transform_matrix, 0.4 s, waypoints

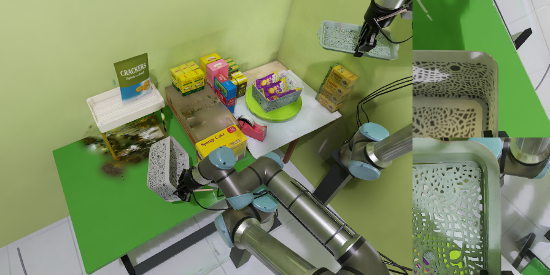R 138 -97 623, 8 -9 -99, -68 72 -13, 13. L 189 575 202, 29 46 -84, -88 47 -5, 4. Camera -256 701 1144, 52 -30 -80, -50 -87 0
right matrix: -0.730 -0.678 0.084 0.138 -0.683 0.724 -0.093 -0.097 0.002 -0.125 -0.992 0.623; gripper: 0.013
left matrix: -0.372 -0.880 0.294 0.189 -0.749 0.472 0.465 0.575 -0.548 -0.048 -0.835 0.202; gripper: 0.004

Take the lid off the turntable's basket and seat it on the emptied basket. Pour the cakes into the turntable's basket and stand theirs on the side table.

right matrix: -0.730 -0.678 0.084 0.138 -0.683 0.725 -0.093 -0.097 0.002 -0.125 -0.992 0.623; gripper: 0.000
left matrix: -0.420 -0.881 0.217 0.198 -0.830 0.470 0.301 0.580 -0.368 -0.054 -0.928 0.185; gripper: 0.000
